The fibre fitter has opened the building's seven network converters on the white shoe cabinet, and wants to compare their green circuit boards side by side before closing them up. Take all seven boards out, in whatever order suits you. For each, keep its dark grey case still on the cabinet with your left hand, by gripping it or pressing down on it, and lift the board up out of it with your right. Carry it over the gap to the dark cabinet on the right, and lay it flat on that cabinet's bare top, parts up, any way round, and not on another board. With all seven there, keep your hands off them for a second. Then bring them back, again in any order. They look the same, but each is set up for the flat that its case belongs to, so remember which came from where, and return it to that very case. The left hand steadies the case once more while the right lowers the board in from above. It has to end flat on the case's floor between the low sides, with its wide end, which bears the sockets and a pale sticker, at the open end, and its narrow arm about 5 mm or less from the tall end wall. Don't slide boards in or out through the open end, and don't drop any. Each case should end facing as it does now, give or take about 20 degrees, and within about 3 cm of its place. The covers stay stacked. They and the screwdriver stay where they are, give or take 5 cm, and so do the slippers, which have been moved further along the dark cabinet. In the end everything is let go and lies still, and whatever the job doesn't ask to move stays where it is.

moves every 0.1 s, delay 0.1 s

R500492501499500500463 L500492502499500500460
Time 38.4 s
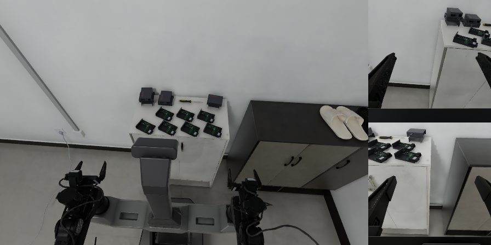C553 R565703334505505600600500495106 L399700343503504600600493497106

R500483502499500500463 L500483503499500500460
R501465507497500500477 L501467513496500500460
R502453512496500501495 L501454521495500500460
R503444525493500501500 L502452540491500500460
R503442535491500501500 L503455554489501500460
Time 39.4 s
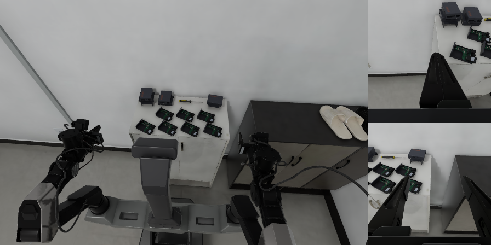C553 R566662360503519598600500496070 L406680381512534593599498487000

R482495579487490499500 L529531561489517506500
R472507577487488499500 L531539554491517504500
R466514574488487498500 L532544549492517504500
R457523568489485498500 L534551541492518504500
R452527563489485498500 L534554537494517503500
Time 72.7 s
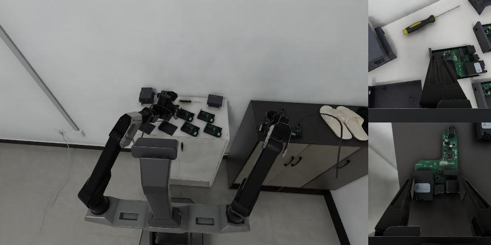C553 R622734417518565574597500476058 L493716441550551570581500442000

R500500500500500500512 L499514500499500501500
R500493500501500500508 L497525500497500502500
R501485500503500499500 L496536499495500504500
R499476497501500499500 L497533499495500503500
R497470492499500501500 L499526498497500502500
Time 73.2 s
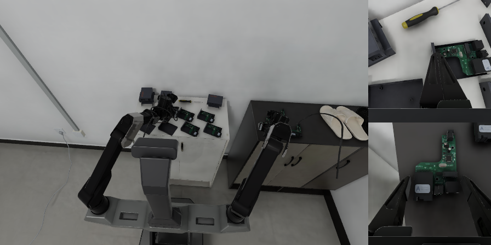C553 R622731417518564575597500476069 L493723442549553569582500442000

R489473496500498500500 L499517498498500502500
R484479501501496499500 L499514498
R466486505501490500500 L500508498
R451488508501485500500 L500506498
R436490510501479501500 L500505498
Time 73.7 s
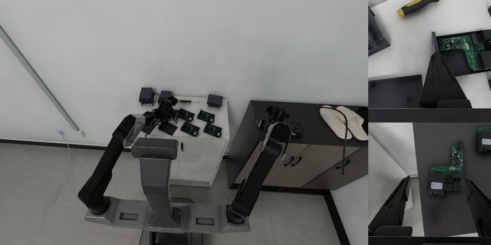C553 R616722417515564576598500481069 L493729442548555568582500442000

R429489512501475501500 L500505498
R426493512501474500500 L500505498
R426495512501474500500 L500505498
R425497512502473501500 L500505498
R426498512502473501500 L500504499
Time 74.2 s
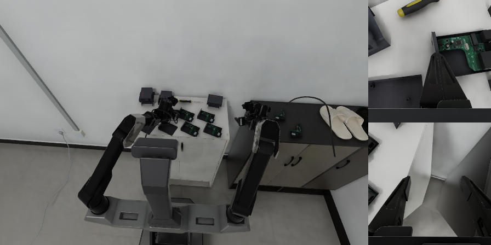C553 R579718422479562575596501526069 L493729442548555568582500442000

R426501512501473501500 L500504499
R426504512500473501500 L500504499
R426505512500473501500 L500504499
R426507511500474501500 L500504499
R427508511500475500500 L500504499
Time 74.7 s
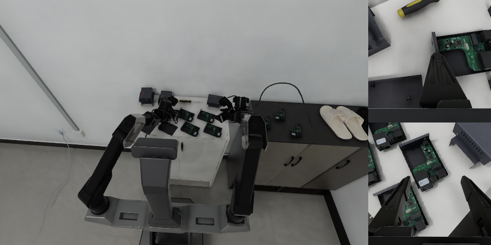C553 R544717428446559560574500567069 L493729442548555568582500442000

R428510511499476500500 L500503499
R440511509499481501500 L499503499
R452513507499486501500 L499503499
R468517504499492500500 L500503499
R479519504499495500500 L500503499
